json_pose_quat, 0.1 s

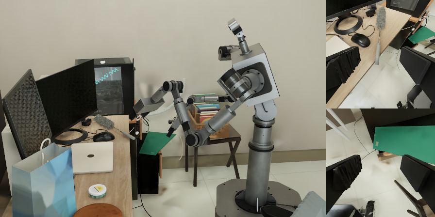R 616 -424 -220, 50 -3 -87, -2 -100 2, 72. L 711 199 147, 59 -39 -70, -61 -79 -8, 72. Base. Camera 323 1942 839, 13 -93 -34, -99 -14 0
{"right": {"position": [0.616, -0.424, -0.220], "rotation": [0.013, 0.966, -0.008, 0.258], "gripper": 0.072}, "left": {"position": [0.711, 0.199, 0.147], "rotation": [0.089, 0.867, -0.315, 0.375], "gripper": 0.072}, "base": [0.000, 0.000, 0.000]}

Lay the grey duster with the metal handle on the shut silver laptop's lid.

{"left": {"position": [0.712, 0.199, 0.147], "gripper": 0.071}, "base": [0.010, 0.000, -0.015]}
